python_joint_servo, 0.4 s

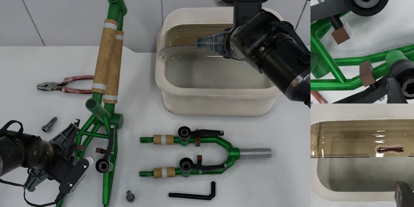R joints 32 106 -102 -29 57 42, 468 -129 319, 64 -1 -76, -2 -100 -1, 12. L joints -10 93 -40 3 22 114, 305 256 108, 32 -5 -95, -76 58 -29, 35. Camera -13 -8 852, 54 6 -84, 3 -100 -5
right.servo_j([0.559, 1.854, -1.785, -0.499, 0.994, 0.725])
right.gripper.move(0.012)
left.servo_j([-0.178, 1.619, -0.694, 0.045, 0.378, 1.988])
left.gripper.move(0.035)

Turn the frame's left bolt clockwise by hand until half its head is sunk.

left.servo_j([-0.176, 1.552, -0.691, 0.040, 0.433, 1.992])
left.gripper.move(0.036)
